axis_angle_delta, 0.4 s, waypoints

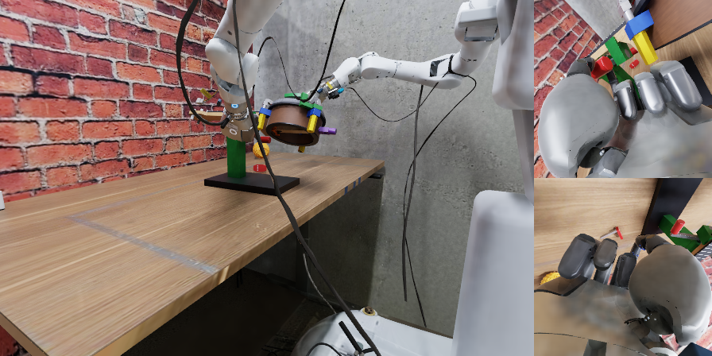R 556 -240 210, -8 56 -82, -90 32 31, 0, tips -51 -162 219, -56 -166 222, -30 -140 134, -6 -137 139, 10 -146 127. L 580 102 237, 33 -89 31, 4 -32 -95, 22, tips -58 155 217, -57 187 218, -28 153 120, -7 157 116, 12 161 110. Camera 28 820 242, 52 -83 -22, -85 -53 0

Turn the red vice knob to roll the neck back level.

right position: 0.0 0.0 0.0; rotation: 0.95 0.27 -0.17 0.1; thumb: -0.1 0.1 0.1; index: 0.0 0.0 0.0; middle: 0.0 0.0 0.0
left position: 0.0 0.2 -0.2; rotation: -0.94 -0.30 0.13 1.0; gripper: 0.0; index: 0.0 0.0 0.0; middle: 0.0 0.0 0.0; ring: 0.0 0.0 0.0
